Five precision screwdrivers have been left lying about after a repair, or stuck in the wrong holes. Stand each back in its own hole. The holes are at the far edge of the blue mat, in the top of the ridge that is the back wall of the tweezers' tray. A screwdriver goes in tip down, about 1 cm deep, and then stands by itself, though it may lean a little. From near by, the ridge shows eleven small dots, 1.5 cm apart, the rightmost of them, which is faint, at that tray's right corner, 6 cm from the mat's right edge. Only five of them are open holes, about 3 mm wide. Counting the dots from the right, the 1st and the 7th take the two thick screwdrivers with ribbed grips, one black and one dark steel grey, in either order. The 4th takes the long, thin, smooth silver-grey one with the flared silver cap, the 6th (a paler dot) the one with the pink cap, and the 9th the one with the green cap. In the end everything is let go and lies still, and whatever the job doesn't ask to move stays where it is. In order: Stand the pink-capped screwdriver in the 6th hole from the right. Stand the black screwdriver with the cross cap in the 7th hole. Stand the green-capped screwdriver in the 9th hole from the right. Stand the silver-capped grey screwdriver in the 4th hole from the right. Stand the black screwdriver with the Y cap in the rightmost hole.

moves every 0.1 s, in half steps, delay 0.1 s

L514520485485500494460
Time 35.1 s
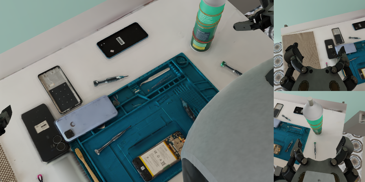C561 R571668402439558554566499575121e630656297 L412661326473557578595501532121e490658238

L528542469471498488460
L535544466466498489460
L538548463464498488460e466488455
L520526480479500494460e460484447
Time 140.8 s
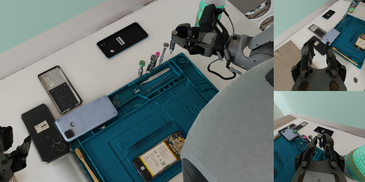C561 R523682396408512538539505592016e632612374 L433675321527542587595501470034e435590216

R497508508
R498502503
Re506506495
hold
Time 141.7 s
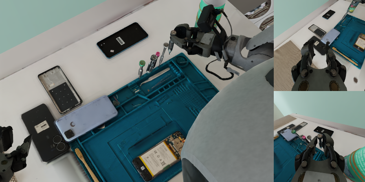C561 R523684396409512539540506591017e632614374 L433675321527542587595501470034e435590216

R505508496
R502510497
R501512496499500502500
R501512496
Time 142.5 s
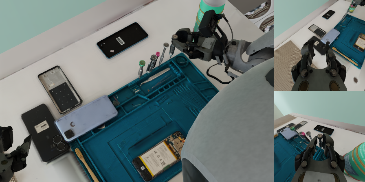C561 R524687395409511539540506591017e630616374 L433675321527542587595501470034e435590216

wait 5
R500502500
hold
R500504500
hold
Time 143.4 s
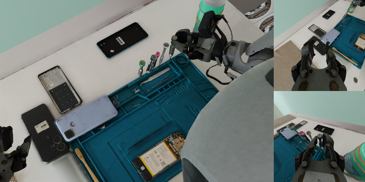C561 R524688395409511539540506591017e630616374 L433675321527542587595501470034e435590216

R500504500
R500504500
R500506500
R500504500
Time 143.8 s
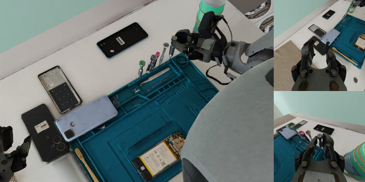C561 R524688395409511539540506591017e630617374 L433675321527542587595501470034e435590216

R500506497
R500508497
R500510500
R500510500
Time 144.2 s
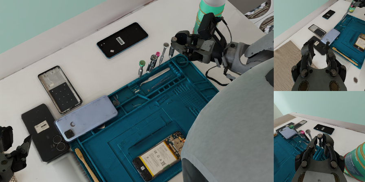C561 R524690395409511539540506591017e629617374 L433675321527542587595501470034e435590216

R500508500
R500508500
R500508500
R500508500
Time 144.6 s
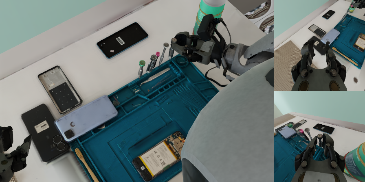C561 R524691395409511539540506591017e628618374 L433675321527542587595501470034e435590216

R501506498
R502506497
R502506497
R502506497
R502506497
R501506498
R501506498
R502506497
R502504497498500499514
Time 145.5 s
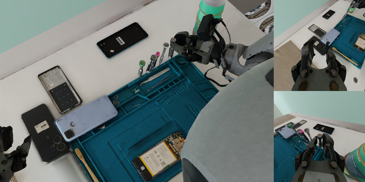C561 R523691396409510539540506591017e628619374 L433675321527542587595501470034e435590216

R502504497498500499508
R502500497
R504498498
R512498494
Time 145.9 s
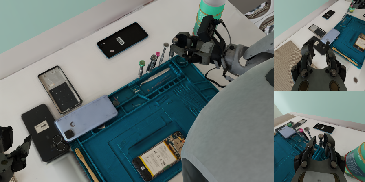C561 R524692395409511540540507591024e629618373 L433675321527542587595501470034e435590216

R519498492
R534496485
R544492481
R550488480
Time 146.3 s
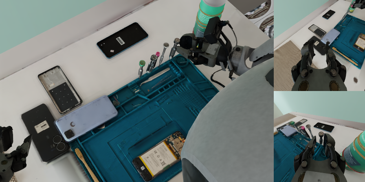C561 R530691392409511539540507591024e632617372 L433675321527542587595501470034e435590216

R545484484
R537482488
R526484492
R532478491
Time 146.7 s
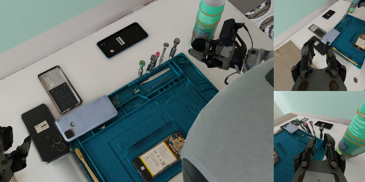C561 R538689389409512539540507591024e639613370 L433675321527542587595501470034e435590216

R541470486
R529480492
R510492500
R497494500
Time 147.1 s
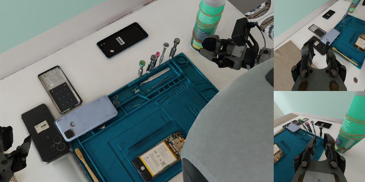C561 R543685387409512540540507591024e644610367 L433675321527542587595501470034e435590216

R497496500
R498496499e508502493
Re508502493
hold
hold
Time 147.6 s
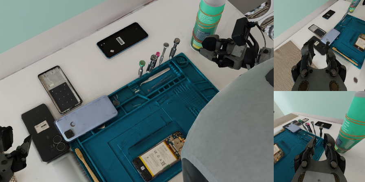C561 R543685387409511540540507591024e644610367 L433675321527542587595501470034e435590216

hold
hold
hold
hold
hold
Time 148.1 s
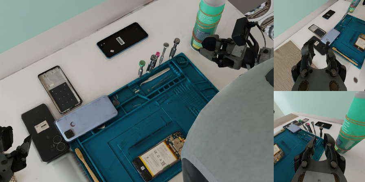C561 R543685387409511539540507591024e644610367 L433675321527542587595501470034e435590216

hold
hold
hold
hold
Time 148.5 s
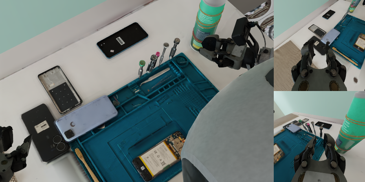C561 R543685387409511539540507591024e644610367 L433675321527542587595501470034e435590216

hold
hold
hold
hold
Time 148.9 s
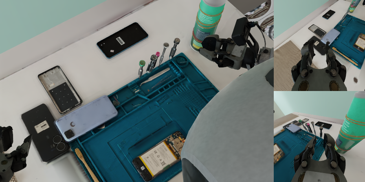C561 R543685387409511539540507591024e644610367 L433675321527542587595501470034e435590216

hold
hold
hold
hold
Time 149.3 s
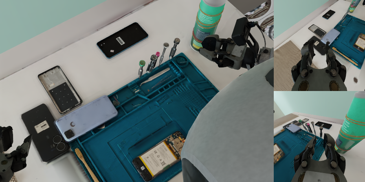C561 R543685387409511539540507591024e644610367 L433675321527542587595501470034e435590216

done
